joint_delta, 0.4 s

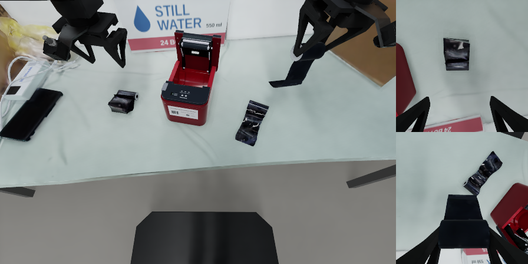R joints -110 46 110 -109 60 40 -67, 531 -195 189, 1 15 -99, -28 95 14, 53. L joints 103 -45 -113 101 -70 -40 70, 567 241 135, 1 -1 -100, 20 98 -1, 75. Torso joints 140. Base. Camera 216 24 408, 50 1 -87, 0 -100 0

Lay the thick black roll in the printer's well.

R503429464496406620571489 L500500500500500500500501 B500500500
